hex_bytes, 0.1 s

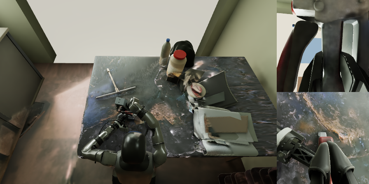R -96 952 499, -56 82 11, 16 -2 99, 0. L -55 1031 488, 68 8 73, 2 99 -13, 19. Camera 1080, 2 82 57, 100 -3 0

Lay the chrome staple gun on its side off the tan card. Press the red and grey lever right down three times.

8008008007FD80B7F9FFF800800800800800800D1D
